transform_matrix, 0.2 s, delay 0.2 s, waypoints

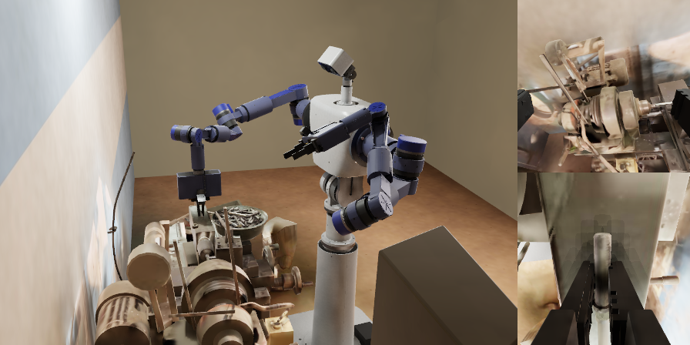R 556 -8 213, -1 1 -100, 99 -11 -1, 7. L 384 399 533, 92 0 -38, -12 -95 -29, 82. Camera 947 1680 990, -32 -88 -34, -94 34 0
right matrix: 0.115 0.993 -0.010 0.556 0.993 -0.115 0.009 -0.008 0.008 -0.011 -1.000 0.213; gripper: 0.007
left matrix: 0.363 -0.117 0.924 0.384 -0.310 -0.951 0.001 0.399 0.879 -0.287 -0.382 0.533; gripper: 0.082

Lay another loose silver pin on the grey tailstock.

right matrix: 0.128 0.992 -0.006 0.556 0.992 -0.128 0.004 -0.008 0.003 -0.006 -1.000 0.209; gripper: 0.000
left matrix: 0.364 -0.118 0.924 0.384 -0.309 -0.951 0.001 0.399 0.878 -0.286 -0.383 0.533
